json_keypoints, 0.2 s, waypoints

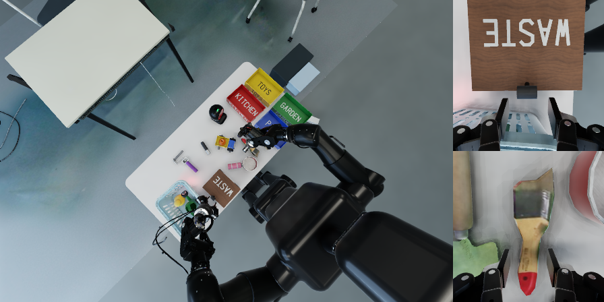R 378 -136 31, 0 0 -100, -6 100 0, 46. L 308 261 166, 0 -26 -97, -100 -3 0, 47. Camera 385 66 1047, 7 -7 -100, -71 -71 0
{"right": {"points": [378.6, -136.9, 151.0, 380.3, -169.3, 30.9, 376.5, -103.5, 31.2]}, "left": {"points": [308.1, 291.9, 282.5, 275.2, 260.3, 166.6, 341.8, 262.2, 166.3]}}

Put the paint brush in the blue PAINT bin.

{"right": {"points": [377.4, -137.0, 142.2, 378.2, -170.3, 22.2, 374.8, -103.9, 22.2]}, "left": {"points": [307.8, 292.1, 282.4, 274.4, 260.5, 166.6, 342.2, 262.4, 166.3]}}
